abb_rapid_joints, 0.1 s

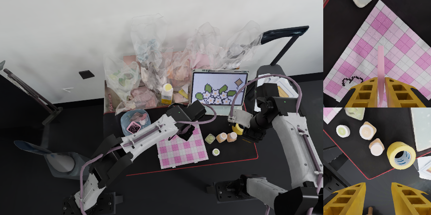R joints -9 76 63 -77 1 -68, 206 -342 147, 1 -1 -100, 87 -50 1, 35. L joints -58 131 108 -57 -1 -14, 262 -100 54, 13 -14 -98, -69 -72 2, 8. Camera 29 0 882, 39 -2 -92, -9 -100 -1
T_ROB_R: MoveAbsJ [-8.6,75.7,63.3,-77.4,0.7,-68.3], vmax, fine, tool0;
T_ROB_R: g_MoveTo 35.3;
T_ROB_L: MoveAbsJ [-58.2,130.5,108.4,-57.2,-1.2,-13.8], vmax, fine, tool0;
T_ROB_L: g_MoveTo 8.4;

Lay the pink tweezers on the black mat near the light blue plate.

T_ROB_R: g_MoveTo 35.6;
T_ROB_L: MoveAbsJ [-58.1,131.1,109.0,-58.1,-0.9,-13.8], vmax, fine, tool0;
T_ROB_L: g_MoveTo 0.0;
